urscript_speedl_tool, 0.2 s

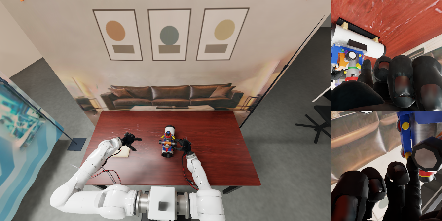R 66 1117 537, -91 31 27, -9 48 -87, 46, tips -61 -126 167, -33 -178 166, -30 -151 102, -14 -149 95, -2 -130 70. L -266 1036 493, 39 91 -15, 38 -1 93, 73, tips -57 112 204, -35 196 198, -1 133 118, 2 131 100, 14 126 83. Camera 1282, -1 77 63, 100 2 0

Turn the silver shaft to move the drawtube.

speedl(in_tool([0.002, 0.000, 0.001, 0.00, 0.00, 0.00]), a=5) # right
rq_move(127) # right
set_thumb([0.000, 0.000, 0.000]) # right
set_index([0.000, 0.000, 0.000]) # right
set_middle([0.000, 0.000, 0.000]) # right
set_ring([0.000, 0.000, 0.000]) # right
set_little([0.000, 0.000, 0.000]) # right
speedl(in_tool([0.000, 0.000, 0.000, 0.00, 0.00, 0.00]), a=5) # left
rq_move(49) # left
set_thumb([0.000, 0.000, 0.000]) # left
set_index([0.000, 0.000, 0.000]) # left
set_middle([0.000, 0.000, 0.000]) # left
set_ring([0.000, 0.000, 0.000]) # left
set_little([0.000, 0.000, 0.000]) # left
